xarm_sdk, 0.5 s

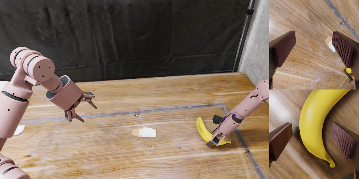R 507 -380 21, 19 23 -95, 76 -65 0, 61. L 554 102 181, 27 -32 -91, 55 -73 41, 57. Camera -18 -33 768, 76 -5 -65, -9 -100 -2
right.set_servo_cartesian([506.6, -380.0, 21.0, 179.9, -17.3, 49.7])
right.set_gripper_position(639)
left.set_servo_cartesian([554.1, 102.4, 180.8, 155.6, -1.3, 37.5])
left.set_gripper_position(595)

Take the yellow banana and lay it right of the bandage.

right.set_servo_cartesian([499.9, -384.6, 43.6, 179.9, -17.3, 49.7])
right.set_gripper_position(643)
left.set_servo_cartesian([554.1, 102.3, 180.7, 155.6, -1.3, 37.5])
left.set_gripper_position(602)
